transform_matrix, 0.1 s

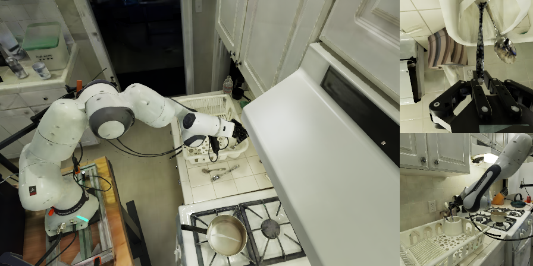R 821 -62 191, 84 -13 -53, 22 97 10, 15. Camera 328 -537 966, 28 57 -77, 90 -44 0
matrix: -0.499 0.219 0.838 0.821 0.202 0.970 -0.133 -0.062 -0.843 0.103 -0.529 0.191; gripper: 0.015

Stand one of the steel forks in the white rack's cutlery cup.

matrix: -0.491 0.221 0.843 0.821 0.214 0.968 -0.129 -0.062 -0.844 0.118 -0.523 0.182; gripper: 0.000
